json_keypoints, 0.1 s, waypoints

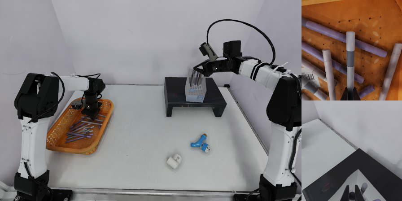R 550 -218 272, 59 69 -43, 75 -66 -2, 7. L 399 337 28, 1 17 -99, 97 -22 -2, 7. Camera -169 10 668, 75 1 -66, 2 -100 1
{"right": {"points": [479.3, -300.9, 323.0, 539.3, -209.4, 272.0, 560.0, -227.3, 271.4]}, "left": {"points": [397.1, 317.3, 146.0, 411.9, 334.3, 27.4, 385.6, 340.2, 28.0]}}

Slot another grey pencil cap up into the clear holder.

{"right": {"points": [481.7, -300.8, 319.6, 536.0, -204.7, 268.3, 567.3, -231.9, 267.1]}, "left": {"points": [386.2, 317.3, 226.1, 398.5, 334.8, 107.6, 379.0, 339.3, 107.9]}}
